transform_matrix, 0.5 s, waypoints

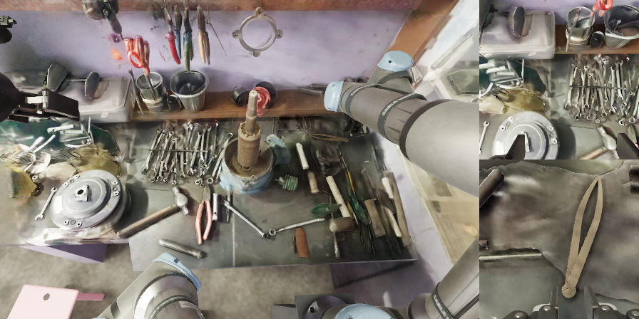R 603 -448 59, 0 0 -100, 100 7 0, 28. L 378 319 431, 48 1 -88, 1 -100 0, 87. Camera 76 -1 771, 51 -4 -86, -4 -100 2
right matrix: -0.066 0.998 0.001 0.603 0.998 0.066 0.002 -0.448 0.002 0.001 -1.000 0.059; gripper: 0.028
left matrix: 0.879 0.008 0.476 0.378 0.005 -1.000 0.008 0.319 0.476 -0.005 -0.879 0.431; gripper: 0.087

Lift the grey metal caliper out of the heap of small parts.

right matrix: -0.067 0.998 0.000 0.603 0.998 0.067 0.004 -0.463 0.004 0.000 -1.000 0.022
left gripper: 0.088
